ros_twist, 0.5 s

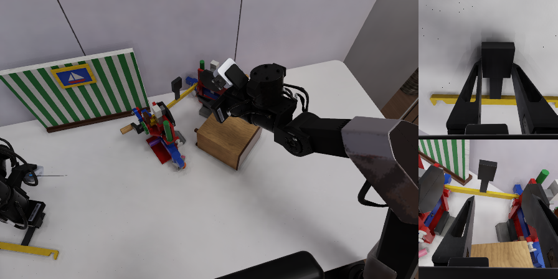R 478 -84 187, 82 50 -28, 55 -82 15, 54. L 330 386 13, -5 6 -100, -38 -92 -4, 28. Camera 58 25 663, 51 -13 -85, -26 -97 0

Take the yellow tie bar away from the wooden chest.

right_twist: {linear: {x: 0.053, y: 0.040, z: -0.013}, angular: {x: 0.25, y: 0.09, z: -0.07}}
right_gripper: {position: 0.054}
left_twist: {linear: {x: 0.000, y: 0.000, z: 0.000}, angular: {x: 0.00, y: 0.00, z: 0.00}}
left_gripper: {position: 0.000}
